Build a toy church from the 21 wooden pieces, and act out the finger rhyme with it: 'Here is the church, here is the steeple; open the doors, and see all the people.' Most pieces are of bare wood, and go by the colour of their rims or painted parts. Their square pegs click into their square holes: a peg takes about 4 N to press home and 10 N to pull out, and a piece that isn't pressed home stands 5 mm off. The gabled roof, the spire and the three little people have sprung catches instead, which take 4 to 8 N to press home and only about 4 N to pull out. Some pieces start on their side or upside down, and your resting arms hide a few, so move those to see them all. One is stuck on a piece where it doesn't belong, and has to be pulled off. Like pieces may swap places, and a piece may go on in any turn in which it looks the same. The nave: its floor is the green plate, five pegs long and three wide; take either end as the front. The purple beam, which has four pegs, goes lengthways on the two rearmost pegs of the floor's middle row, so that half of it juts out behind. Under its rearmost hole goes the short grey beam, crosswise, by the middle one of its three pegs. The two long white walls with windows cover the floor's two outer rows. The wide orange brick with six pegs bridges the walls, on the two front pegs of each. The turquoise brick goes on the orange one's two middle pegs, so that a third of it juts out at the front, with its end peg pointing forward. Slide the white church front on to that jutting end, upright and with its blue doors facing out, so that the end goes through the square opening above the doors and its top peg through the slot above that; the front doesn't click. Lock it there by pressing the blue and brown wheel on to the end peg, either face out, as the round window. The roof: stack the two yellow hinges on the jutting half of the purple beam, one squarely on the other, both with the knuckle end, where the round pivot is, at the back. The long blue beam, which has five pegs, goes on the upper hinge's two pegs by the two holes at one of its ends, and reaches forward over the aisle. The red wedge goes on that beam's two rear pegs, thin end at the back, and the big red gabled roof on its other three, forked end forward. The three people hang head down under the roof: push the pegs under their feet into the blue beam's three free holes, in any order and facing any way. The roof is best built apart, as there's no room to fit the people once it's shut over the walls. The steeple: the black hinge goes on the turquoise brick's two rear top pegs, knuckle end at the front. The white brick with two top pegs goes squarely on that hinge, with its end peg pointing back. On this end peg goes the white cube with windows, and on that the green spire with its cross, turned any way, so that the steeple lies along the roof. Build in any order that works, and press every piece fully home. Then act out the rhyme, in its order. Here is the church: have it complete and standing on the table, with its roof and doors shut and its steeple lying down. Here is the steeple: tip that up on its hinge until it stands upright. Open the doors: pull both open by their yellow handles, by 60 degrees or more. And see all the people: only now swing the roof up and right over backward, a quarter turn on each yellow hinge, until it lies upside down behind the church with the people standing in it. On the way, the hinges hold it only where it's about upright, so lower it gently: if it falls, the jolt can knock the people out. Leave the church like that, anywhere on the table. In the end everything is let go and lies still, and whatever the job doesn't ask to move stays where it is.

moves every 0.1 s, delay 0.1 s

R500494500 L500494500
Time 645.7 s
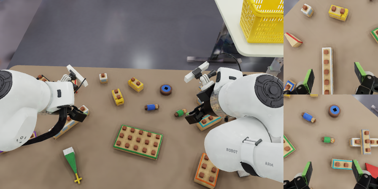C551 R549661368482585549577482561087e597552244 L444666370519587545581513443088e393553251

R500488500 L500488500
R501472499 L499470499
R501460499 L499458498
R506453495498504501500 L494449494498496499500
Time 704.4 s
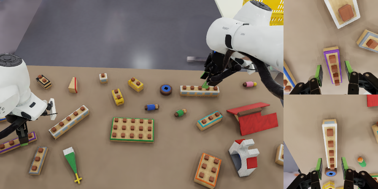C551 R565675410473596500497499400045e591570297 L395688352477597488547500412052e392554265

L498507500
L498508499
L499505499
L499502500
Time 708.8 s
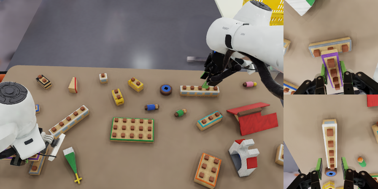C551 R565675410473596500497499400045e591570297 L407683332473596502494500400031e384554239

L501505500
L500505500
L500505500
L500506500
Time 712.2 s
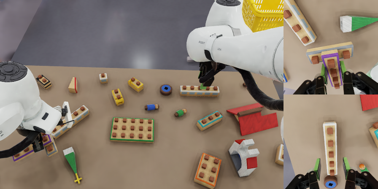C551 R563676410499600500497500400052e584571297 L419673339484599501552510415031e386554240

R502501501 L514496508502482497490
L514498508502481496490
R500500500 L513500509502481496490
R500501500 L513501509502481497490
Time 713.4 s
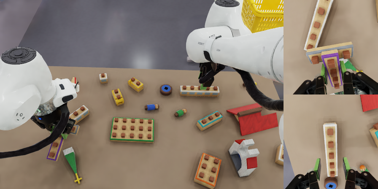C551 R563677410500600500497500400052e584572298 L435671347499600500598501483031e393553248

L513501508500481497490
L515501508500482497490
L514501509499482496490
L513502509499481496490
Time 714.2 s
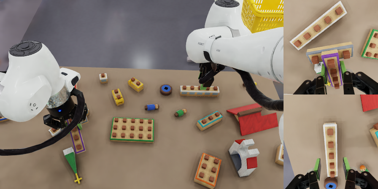C551 R563677410500600500497500400052e584572298 L446671353509600500592492538031e396553255

L514501509498482497490
L515501508498482497490
L514502508497481496490
L513503509497481496490
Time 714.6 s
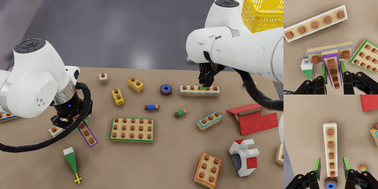C551 R563677410500600500497500400052e584572298 L451671356514599499578489562031e398553258

L513503509497481497490
L515504509497481497490
L514504509496482497490
L513504509496482496490
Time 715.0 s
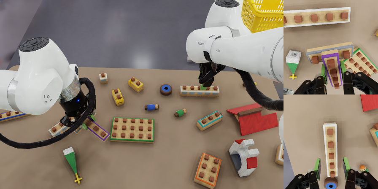C551 R563677410500600500497500400052e584572298 L457672359519598499557490582031e400554263

L513504509496482496490
L514504508496481497490
L514504508496481497490
L514504509495482497490
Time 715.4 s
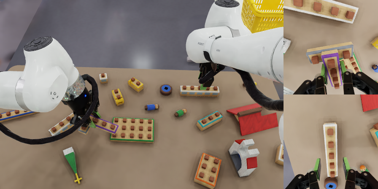C551 R563677410500600500497500400052e584572298 L462674361524597499532493594031e401554267

L512507508495483496490
L512508508496485497490
L508506505498491498490
L504506502499496500490
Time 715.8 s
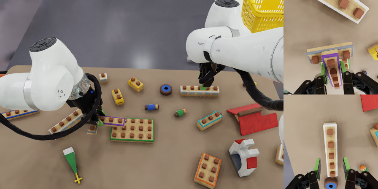C551 R563677410500600500497500400052e584572298 L467676364529596498510499599031e403556271

L502507502499497500490
L502510503
L503510503500498499490
L502506502
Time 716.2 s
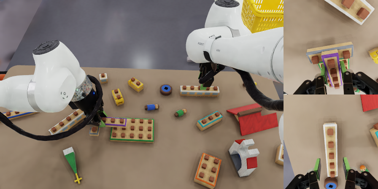C551 R563677410500600500497500400052e584572298 L468679364529596498506500600031e403556273

L501506500
L501507500
L501507501
L501505501
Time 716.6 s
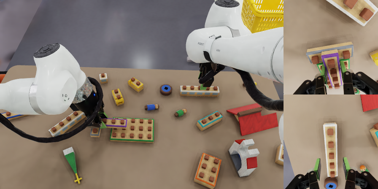C551 R563677410500600500497500400052e584572298 L468681364529596498506500600031e404557275

hold
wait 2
L501502500
L502504500500499499490
L502506500
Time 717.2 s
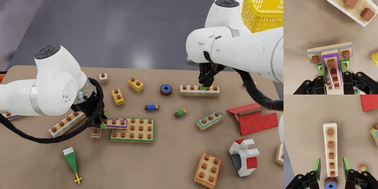C551 R563677410500600500497500400052e584572298 L468682364530595499505500600031e404557275

L501506500
L500505500
L500504500
L500505500
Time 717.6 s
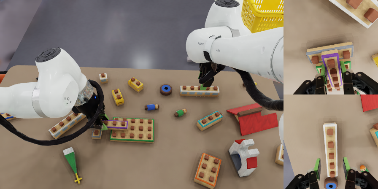C551 R563677410500600500497500400052e584572298 L468684364530595499505500600031e405557277

L500506500
L500505500
hold
hold
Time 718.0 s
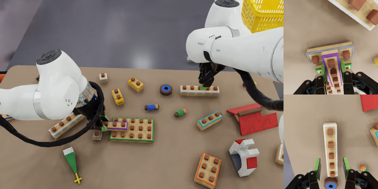C551 R563677410500600500497500400052e584572298 L468685364530595499505500600031e405558278

hold
L500505500
L500510500
L500513501
L500514500500500501490
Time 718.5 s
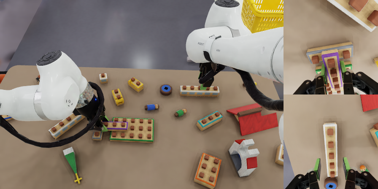C551 R563677410500600500497500400052e584572298 L468686364531595499505500600031e405558278

L500515500
L499516500
L500500500500500500490
hold
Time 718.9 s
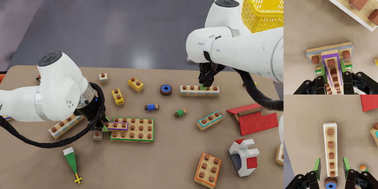C551 R563677410500600500497500400052e584572298 L469687364531595499505500600031e405558279

L500495500
L500495500
L500496499
hold
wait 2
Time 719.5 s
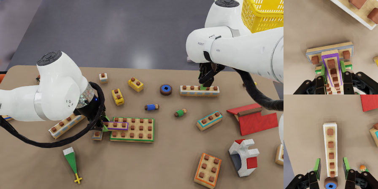C551 R563677410500600500497500400052e584572298 L469686364531595499505499600031e405558278

hold
R500508500 L500499501500500500514
R500515500 L500499500500500500513
R499524501 L499499500500500500513
R499525501 L499500499500500500506
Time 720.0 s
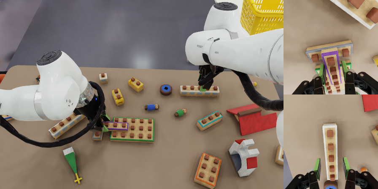C551 R564681410500600499497499400052e583573299 L469686365531595499505499600041e405558278

R499516500
R499510500 L498494500
R499507500 L496487500
R499510499 L495485500
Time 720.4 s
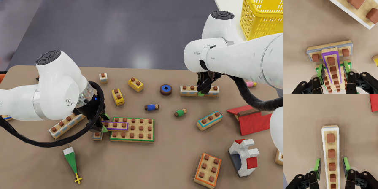C551 R564687410500600499497500400052e582575301 L469684365531595500504499600044e405557277

R499507500 L496492499
L497496500
R499498500 L497495500
L497492500
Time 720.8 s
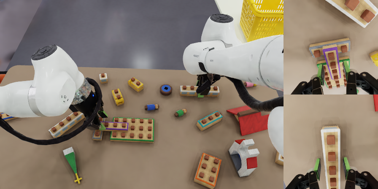C551 R563689410500600500497500400052e582575302 L467680364531595499505499600044e404556274

L497492500
L497494500
L497493501
L497495500
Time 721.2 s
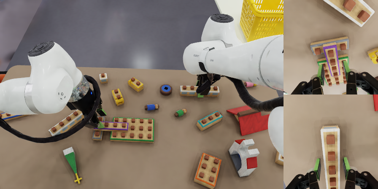C551 R563689410500600500497500400052e582575302 L466677364531595500505499600044e403556272

L499498500
hold
hold
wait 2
R500500500500500500460 L497501501499498501508
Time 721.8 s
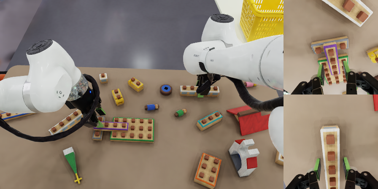C551 R563689410500600500497500400052e582575302 L466676364531595499505499600044e402555271

R500500500500500500460 L494500501499496501508
R500500500500500500460 L487498501499492502506
R500500500500500500460 L481497500499488502500
R500500500500500500467 L476496500500485502500
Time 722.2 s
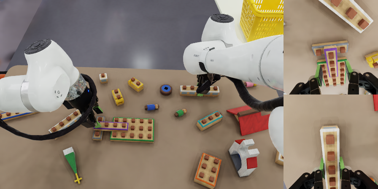C551 R563689410500600500497500400033e582575302 L464677365530595500498501600052e402555271

R500500500500500500467 L476497500500484502500
R500495500500500500467 L477498500500485502500
R500491500 L477497501500486502500
R497484498 L478497501500486501500
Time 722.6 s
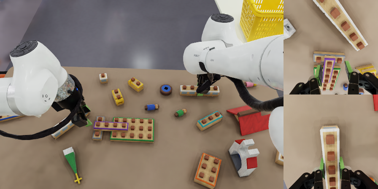C551 R563688410500600500497500400032e582575301 L453675366526596506473501596052e400554266

R494480495 L479497500500486501500
R486483491 L481498500500487501500
R481489488 L481498500500488502500
R478496486 L481498500500488501500
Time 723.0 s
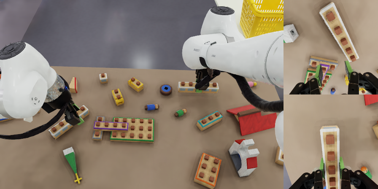C551 R559681408499600500498500400032e582572298 L445674366523597511454501589052e398553262

R477497486 L482497500500488501500
R477496486 L484498500501490500500
R477497485 L485498500501491500500
R477497486 L486499500500491500500
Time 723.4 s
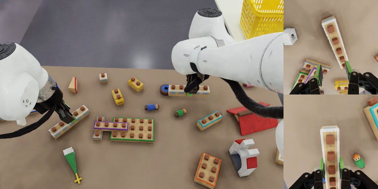C551 R549680402499600499498499400032e580570295 L438674367520597514441501580052e397553259

R477497486 L487499500500491500500
R477496486 L490500500501493501500
R477497485 L492502500501494500500
R477497486 L494502500500496500500
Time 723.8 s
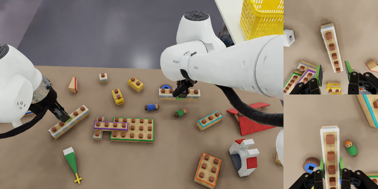C551 R538679396499600499498499400032e578569292 L433674367518597517432500573052e397553257

R477497486 L495502501500497500500
R477497486 L497503501500497500500
R478497486 L497504501500497500500
R477497486 L498503501
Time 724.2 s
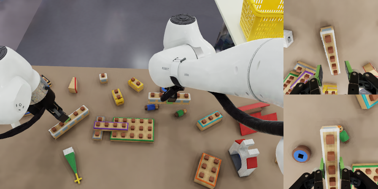C551 R529678391499600500498499400032e576568289 L431674368518597518428500570052e397553257

R477497486 L499502501
R477496486
R477496486 L500502500
R477496486 L500502500
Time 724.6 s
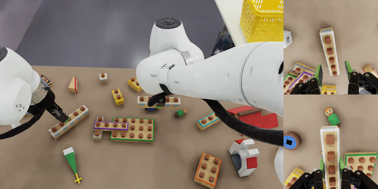C551 R518677385499600500498500400032e573567287 L431675368517597518427500569052e397553258

R477497486 L500502501
R477497486
R477496486500501499490 L500501501
R476496487
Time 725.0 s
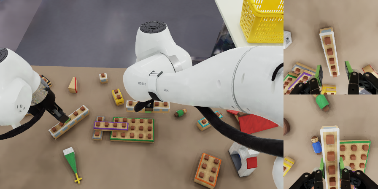C551 R508676378499600500497500400032e571567285 L431676368517597518427500569052e397553258

R478497488 L500501500
R486499494
R489501495
R490502495
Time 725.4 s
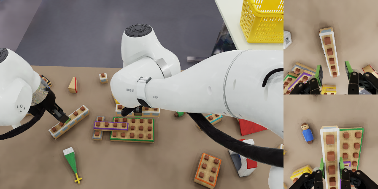C551 R499675374499600500497500400032e568568284 L431676368517597518427500569052e397553258

R487502493 L500501500
R491505496
R497506501
R498508501
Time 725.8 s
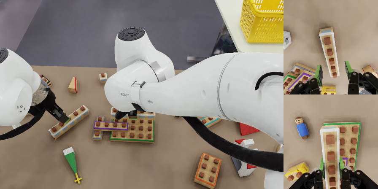C551 R495676371499600499497499400032e567568284 L431676368517597518427500569052e397553258

R497507500
R498504500
R499505501
R501506502
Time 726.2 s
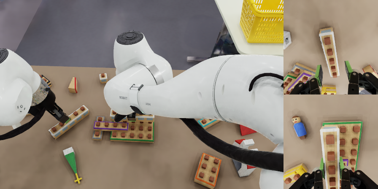C551 R495679371499600499497499400032e566569285 L431676368517597518427500569052e397553258

R501506501
R500503501
hold
hold
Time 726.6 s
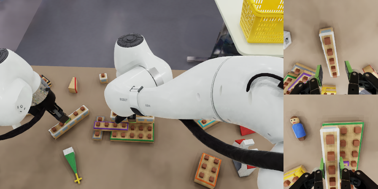C551 R495681371499600499497499400032e566570286 L431676368517597518427500569052e397553258

hold
R501501503500501500490
R502503504499502500490
R502505503
R500505500
R498504498
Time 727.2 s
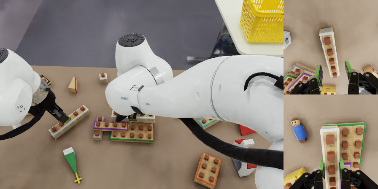C551 R495682372500600499495499400032e565570286 L431676368517597518427500569052e397553258

R499503499
R500505500
R500507500
R500505501
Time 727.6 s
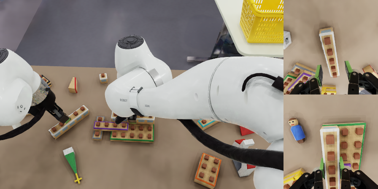C551 R495683372500600499495499400032e565570286 L431676368517597518427500569052e397553258

R500502501
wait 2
R500506500
R500512500
R500516500
R500520500
R500521500
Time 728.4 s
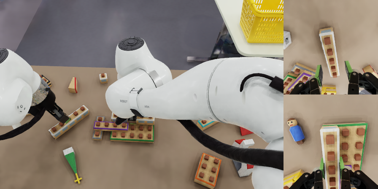C551 R495684372499600499495499400032e565571287 L431676368517597518427500569052e397553258

R500521500
R500517500
R500500500
hold
R500495500
R500496500
R500496500
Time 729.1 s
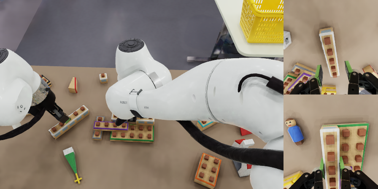C551 R495686372499600499495499400032e564571287 L431676368517597518427500569052e397553258

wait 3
R500504500
R500508500
R500511500
R500511500
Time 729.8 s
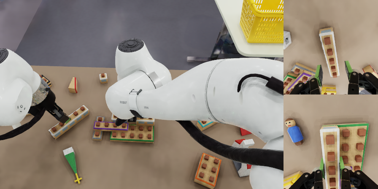C551 R495686372500600498495498400032e564571287 L431676368517597518427500569052e397553258

R500512500499500500490
R500513500
R500513500
R500514500
R500504500
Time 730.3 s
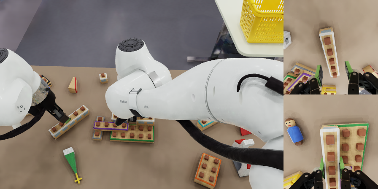C551 R495686372500600498495498400032e564571287 L431676368517597518427500569052e397553258

R500494500
R500494500
R500495500
hold
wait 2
